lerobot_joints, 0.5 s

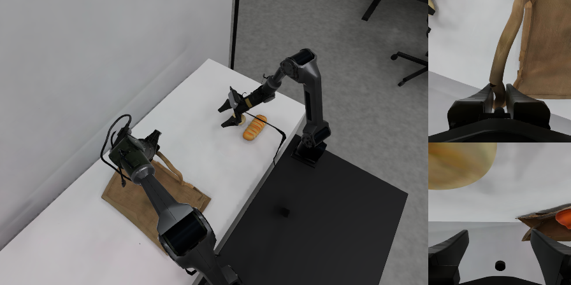R joints -24 122 -44 -77 -52 28, 386 -249 90, 56 63 -54, -69 71 12, 87. L joints -16 107 -98 -21 64 -11, 421 121 281, 25 -41 -88, 0 91 -42, 16. Camera 13 324 1021, 30 -41 -86, -81 -59 0
{"right_j1.pos": -23.7, "right_j2.pos": 122.2, "right_j3.pos": -43.5, "right_j4.pos": -76.8, "right_j5.pos": -52.1, "right_j6.pos": 28.1, "right_grip.pos": 87, "left_j1.pos": -16.3, "left_j2.pos": 107.2, "left_j3.pos": -97.6, "left_j4.pos": -20.6, "left_j5.pos": 63.5, "left_j6.pos": -11.4, "left_grip.pos": 16}

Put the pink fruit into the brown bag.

{"right_j1.pos": -33.0, "right_j2.pos": 120.0, "right_j3.pos": -41.9, "right_j4.pos": -78.1, "right_j5.pos": -50.3, "right_j6.pos": 27.5, "right_grip.pos": 89, "left_j1.pos": -16.3, "left_j2.pos": 107.2, "left_j3.pos": -97.6, "left_j4.pos": -20.6, "left_j5.pos": 63.5, "left_j6.pos": -11.4, "left_grip.pos": 11}
